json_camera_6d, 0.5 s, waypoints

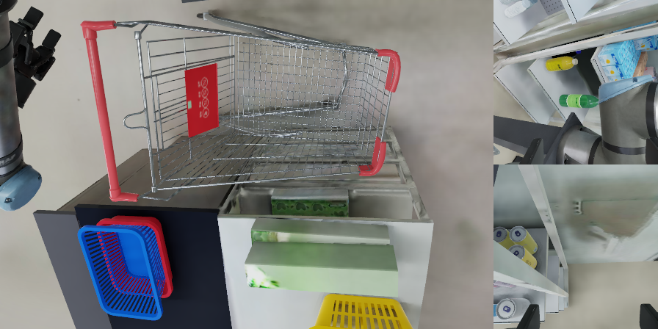R 392 -626 117, 17 -78 60, 97 3 -25, 87. L -382 -276 690, 44 -89 14, 16 -7 -98, 88. Camera 872, -23 39 -89
{"right": {"position": [0.392, -0.626, 0.117], "rotation": [-0.176, -0.628, -0.758, 0.969, 0.025, -0.246], "gripper": 0.087}, "left": {"position": [-0.382, -0.276, 0.690], "rotation": [-0.884, -0.454, -0.112, 0.162, -0.072, -0.984], "gripper": 0.088}}

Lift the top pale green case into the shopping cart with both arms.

{"right": {"position": [0.392, -0.626, 0.117], "rotation": [-0.176, -0.628, -0.758, 0.969, 0.025, -0.246], "gripper": 0.087}, "left": {"position": [-0.347, -0.111, 0.786], "rotation": [-0.931, -0.365, -0.024, 0.158, -0.343, -0.926], "gripper": 0.088}}
